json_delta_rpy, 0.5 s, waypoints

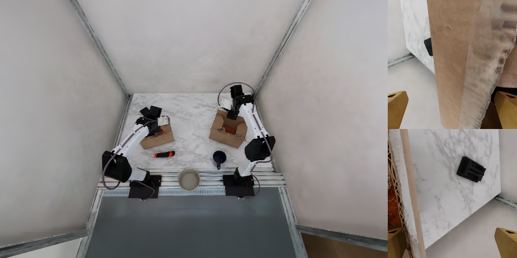R 413 -279 235, 46 -16 -87, 82 -31 49, 88. L 351 265 181, 57 26 -78, -74 -24 -63, 87. Camera -157 1 984, 49 -1 -87, -1 -100 1

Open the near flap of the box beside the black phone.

{"right": {"position": {"x": 19.1, "y": -10.3, "z": -10.8}, "rotation": {"roll": -1.1, "pitch": 2.6, "yaw": -0.8}, "grip": 0.95}, "left": {"position": {"x": 9.4, "y": 15.9, "z": 9.9}, "rotation": {"roll": 3.3, "pitch": 3.9, "yaw": 1.4}}}
